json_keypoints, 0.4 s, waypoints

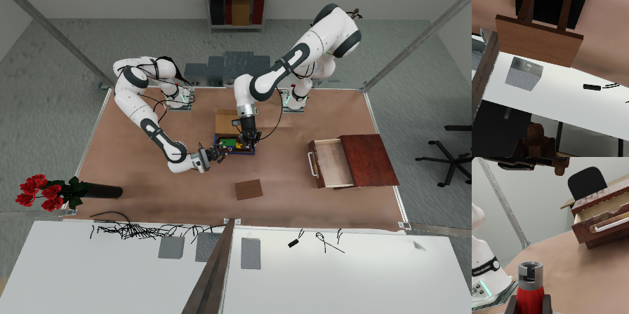R 544 -30 259, -36 93 -8, 85 29 -44, 22. L 584 105 369, 80 17 -57, -33 92 -19, 20. Camera 854 35 1063, -31 -2 -95, -2 100 -1
{"right": {"points": [586.6, -141.9, 268.0, 525.9, -36.3, 267.8, 561.7, -24.1, 249.5]}, "left": {"points": [487.6, 84.2, 437.6, 577.1, 123.0, 365.0, 590.3, 86.3, 372.5]}}

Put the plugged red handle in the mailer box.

{"right": {"points": [587.6, -136.7, 271.3, 537.3, -27.5, 265.3, 554.3, -22.0, 256.1]}, "left": {"points": [484.4, 5.9, 433.3, 588.2, 29.4, 377.1, 592.5, 10.1, 380.5]}}
